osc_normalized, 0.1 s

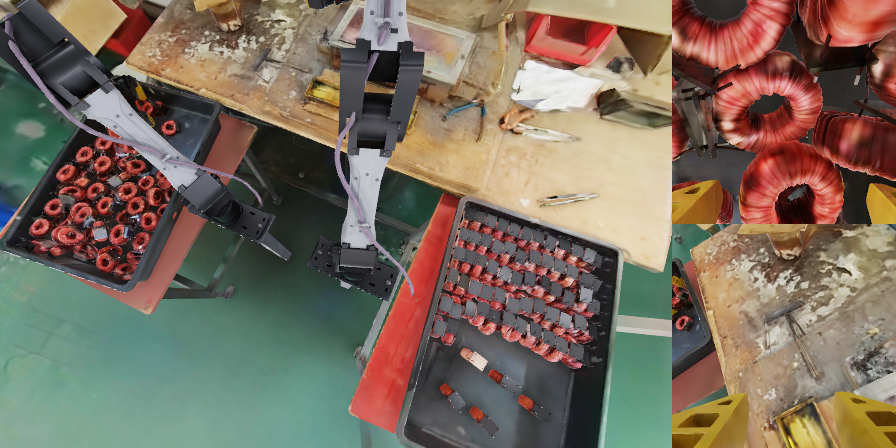R 444 106 255, 14 76 -64, 89 -38 -25, 42. L 184 584 -30, 29 5 -96, 72 65 25, 71. Camera -77 -168 654, 23 12 -96, 41 -91 -1

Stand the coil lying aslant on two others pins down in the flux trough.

[0.021, -0.014, -0.038, -0.017, 0.006, -0.014, 0.11, 0.000, 0.000, 0.000, 0.000, 0.000, 0.000, -0.53]
